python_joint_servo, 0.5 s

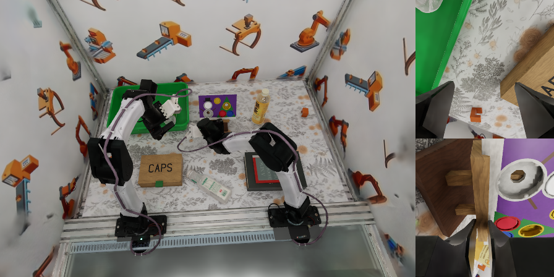R joints 46 122 71 16 39 -64, 446 -39 62, 89 1 -46, 46 -1 89, 14. L joints -11 103 92 -65 7 51, 369 243 136, 21 -18 -96, -86 -49 -10, 81. Camera -193 27 950, 52 -1 -85, -5 -100 -2
right.servo_j([0.803, 2.128, 1.231, 0.272, 0.685, -1.112])
right.gripper.move(0.014)
left.servo_j([-0.187, 1.803, 1.611, -1.134, 0.114, 0.893])
left.gripper.move(0.081)

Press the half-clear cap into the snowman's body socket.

right.servo_j([0.789, 2.051, 1.095, 0.339, 0.622, -1.181])
right.gripper.move(0.010)
left.gripper.move(0.082)
